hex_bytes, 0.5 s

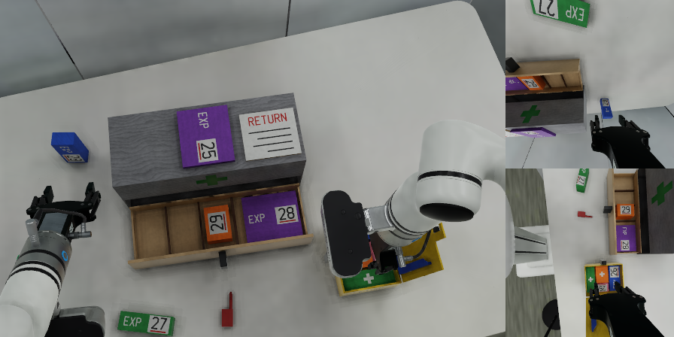R 178 813 165, -2 100 0, -16 0 99, 46. L -268 774 235, -10 69 72, -99 -4 -10, 53. Camera 900, 0 94 33, 100 0 0

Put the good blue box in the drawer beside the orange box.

80080080080080080045A81E8C2AD188465E81E21F
